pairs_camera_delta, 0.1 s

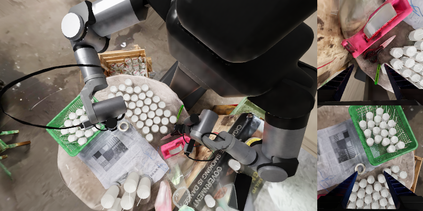R -273 73 685, -39 25 89, -40 -91 8, 81. L 159 160 750, -7 32 94, -97 -26 2, 93. Camera 869, 0 -9 -100

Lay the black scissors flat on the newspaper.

R: position x=-3 y=-5 z=-6 rotation rx=-0.4 ry=-0.3 rz=-0.4 grip=+1 | L: position x=+0 y=+0 z=+0 rotation rx=+0.1 ry=+0.0 rz=-0.2 grip=+1
